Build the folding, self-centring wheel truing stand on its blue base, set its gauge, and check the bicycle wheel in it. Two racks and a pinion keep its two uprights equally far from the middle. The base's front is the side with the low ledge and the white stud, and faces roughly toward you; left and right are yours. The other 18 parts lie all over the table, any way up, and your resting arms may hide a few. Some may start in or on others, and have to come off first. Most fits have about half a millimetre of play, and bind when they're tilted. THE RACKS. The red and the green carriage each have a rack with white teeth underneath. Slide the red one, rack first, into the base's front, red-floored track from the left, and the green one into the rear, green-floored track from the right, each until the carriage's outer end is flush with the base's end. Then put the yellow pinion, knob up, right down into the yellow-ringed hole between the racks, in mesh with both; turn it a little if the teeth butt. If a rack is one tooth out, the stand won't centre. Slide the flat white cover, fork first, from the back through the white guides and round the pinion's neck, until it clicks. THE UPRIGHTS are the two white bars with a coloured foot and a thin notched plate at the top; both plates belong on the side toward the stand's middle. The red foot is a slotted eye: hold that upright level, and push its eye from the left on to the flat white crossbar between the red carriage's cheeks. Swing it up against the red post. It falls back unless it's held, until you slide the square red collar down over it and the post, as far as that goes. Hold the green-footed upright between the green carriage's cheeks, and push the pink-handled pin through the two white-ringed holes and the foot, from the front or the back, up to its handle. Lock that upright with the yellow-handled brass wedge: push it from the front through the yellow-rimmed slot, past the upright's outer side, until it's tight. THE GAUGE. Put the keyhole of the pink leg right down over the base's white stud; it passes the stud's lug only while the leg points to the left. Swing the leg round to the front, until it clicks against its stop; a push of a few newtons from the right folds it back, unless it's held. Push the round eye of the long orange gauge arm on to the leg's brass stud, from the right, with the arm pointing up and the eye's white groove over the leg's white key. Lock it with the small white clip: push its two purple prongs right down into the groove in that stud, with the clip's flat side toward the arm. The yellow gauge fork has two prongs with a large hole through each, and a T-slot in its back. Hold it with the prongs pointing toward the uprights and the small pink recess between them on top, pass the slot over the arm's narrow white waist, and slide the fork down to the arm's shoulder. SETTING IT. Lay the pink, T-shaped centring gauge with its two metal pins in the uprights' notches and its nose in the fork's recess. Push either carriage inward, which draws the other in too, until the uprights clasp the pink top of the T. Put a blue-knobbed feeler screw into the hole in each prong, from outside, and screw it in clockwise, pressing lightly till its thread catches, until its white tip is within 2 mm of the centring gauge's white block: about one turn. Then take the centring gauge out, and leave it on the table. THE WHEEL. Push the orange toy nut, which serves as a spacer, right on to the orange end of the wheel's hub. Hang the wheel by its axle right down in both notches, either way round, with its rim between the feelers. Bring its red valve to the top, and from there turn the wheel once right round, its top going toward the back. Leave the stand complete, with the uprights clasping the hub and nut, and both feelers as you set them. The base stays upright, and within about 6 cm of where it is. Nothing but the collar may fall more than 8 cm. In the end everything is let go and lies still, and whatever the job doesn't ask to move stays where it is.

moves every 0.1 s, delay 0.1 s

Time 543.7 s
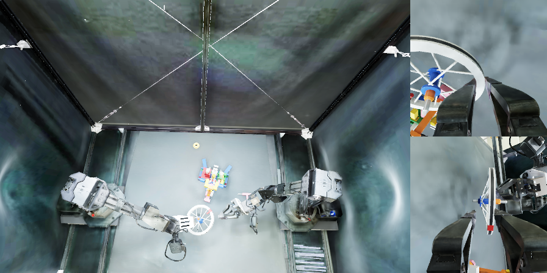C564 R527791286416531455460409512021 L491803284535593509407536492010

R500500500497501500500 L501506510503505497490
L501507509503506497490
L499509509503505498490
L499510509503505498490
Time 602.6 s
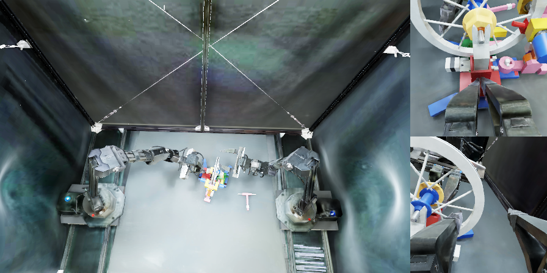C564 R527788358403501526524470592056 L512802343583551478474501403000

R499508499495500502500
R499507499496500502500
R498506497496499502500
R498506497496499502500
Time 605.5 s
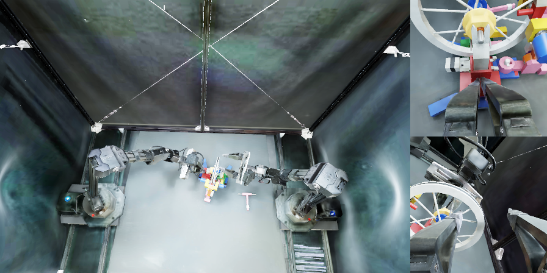C564 R528770346403499525519431570056 L512802343583551478474501403000

R502501496
R503501499
R503502500
R503501500
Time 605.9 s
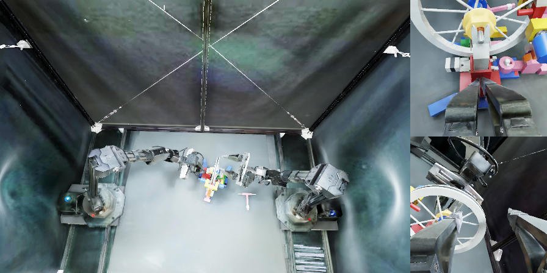C564 R528770345403500526519431570056 L512802343583551478474501403000

R503503501
R502502500
hold
hold
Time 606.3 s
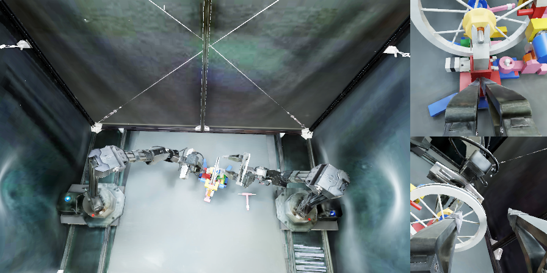C564 R529770345403501526518431570056 L512802343583551478474501403000

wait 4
R495500502
R489500504
R485499505
R482499504
R488501511496499502500
R495503518491499504500
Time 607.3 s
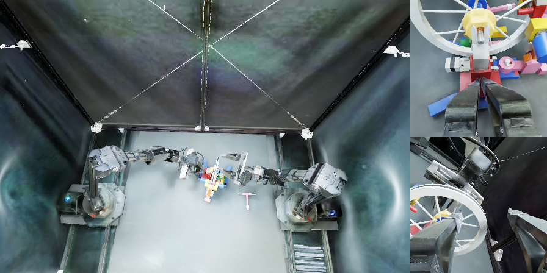C564 R525771346403501526518432571056 L512802343583551478474501403000

R501507524487500505500
R503510525487501504500
R502513523487500504500
R502515519487500505500
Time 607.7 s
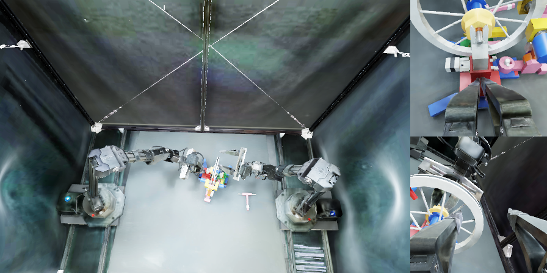C564 R526774353403501526521443580056 L512802343583551478474501403000

R501518516488500505500
R499517511489500504500
R499513508492500503500
R498510505493499503500
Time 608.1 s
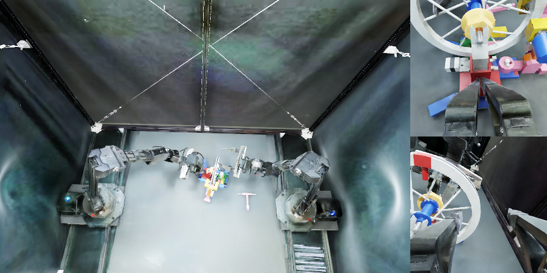C564 R527782358404501527524458587056 L512802343583551478474501403000

R498509504494499503500
R498508503495500503500
R498508503495500502500
R498506503495500502500
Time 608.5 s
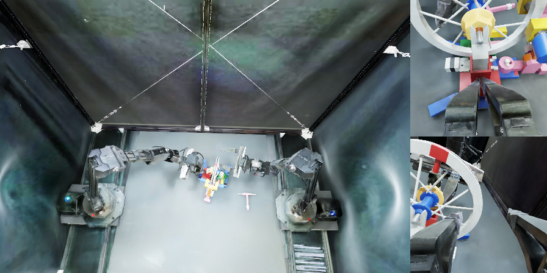C564 R527786358403501526524464590056 L512802343583551478474501403000

R498504502497500502500
R498504502497500502500
R497505501497500502500
R497502502
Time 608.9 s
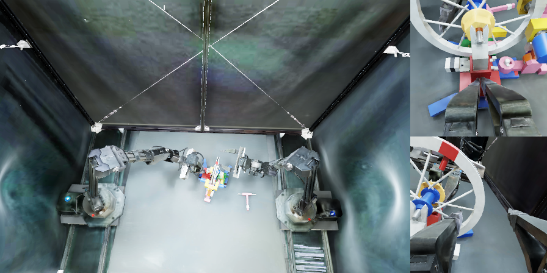C564 R527787358403501526525468591056 L512802343583551478474501403000

R497500501
R497498502
R497499501
R498499501
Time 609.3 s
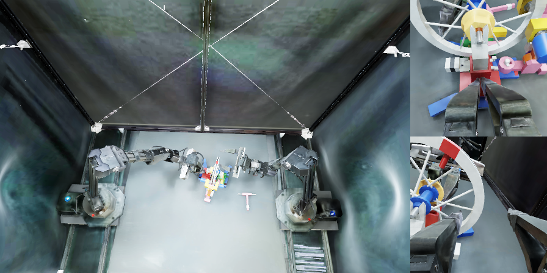C564 R527788358404500526525469592056 L512802343583551478474501403000

hold
hold
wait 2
R507498498 L491500503
R514497495501499499500 L481500506
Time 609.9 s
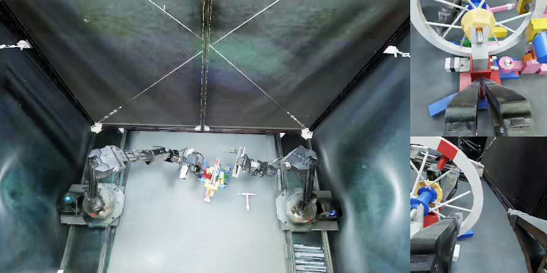C564 R527788358403500526525469592056 L512802342583551478474501404000

R513497496 L483500506
R518497497 L481501512500498501540
R519498494 L481501512501498501540
R520498495 L480502512501498501530
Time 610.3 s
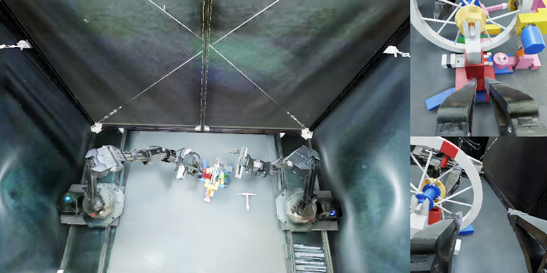C564 R531788357403500525524469592056 L508801342583551477473501404030

R514498496 L485501511500498501509
R513498496 L487502509
R512498495 L487503509
R512498497 L487502510
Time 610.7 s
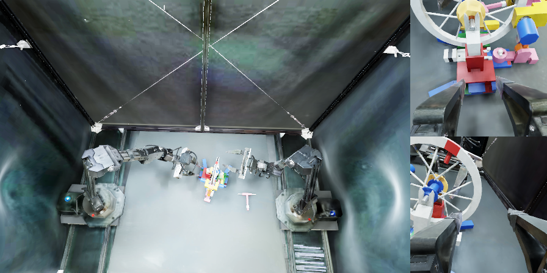C564 R535787356403500525524469592056 L505800343583551477472501404039

R512498497 L487502510
R512499496 L487502509
R513499495 L487503509
R510499496 L488503509
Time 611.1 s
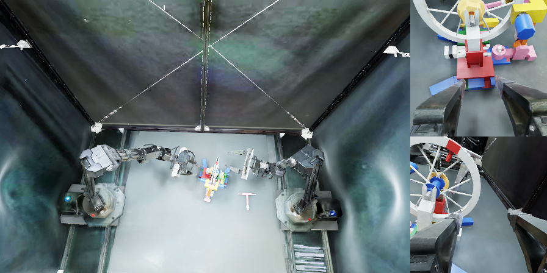C564 R538787356403500525524469592056 L502800344583551477473501404039

R507499497 L490505508
R505499498 L492505506
R504499498 L493504507
R504499498 L493504506
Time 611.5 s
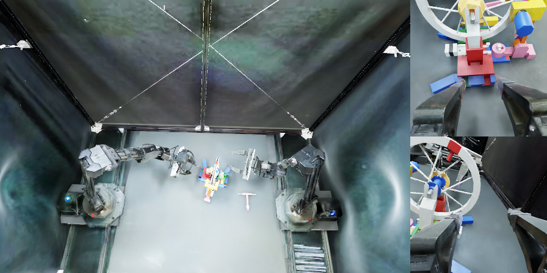C564 R539787356403500525524469592056 L502800344583551477473501404039

R504499498 L494503507
R503500499 L495503507
L497503504
L498502501
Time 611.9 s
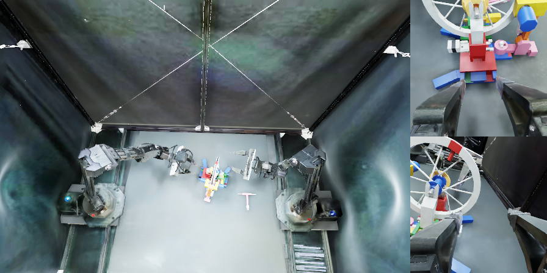C564 R540787355403500525524468592056 L500800346583551478474501403039

hold
hold
hold
hold
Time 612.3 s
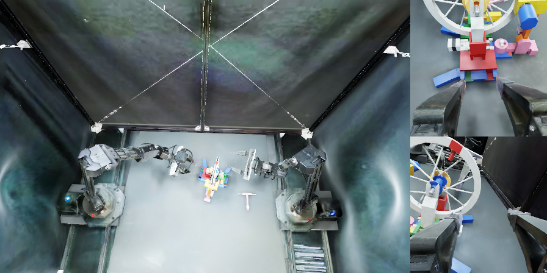C564 R540787355403500525524468592056 L500801346583551478474501403039

hold
hold
hold
hold
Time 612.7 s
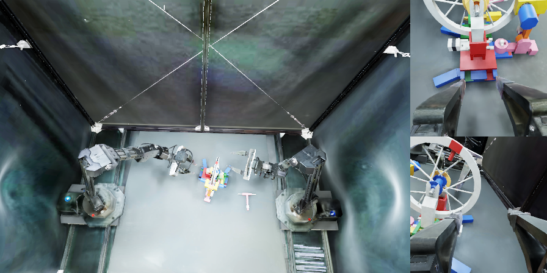C564 R540787355403500525524468592056 L500801346583551478474501403039

hold
hold
hold
hold
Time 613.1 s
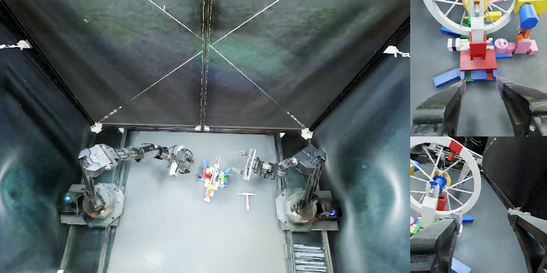C564 R540787355403500525524468592056 L500801346583551478474501403039

done
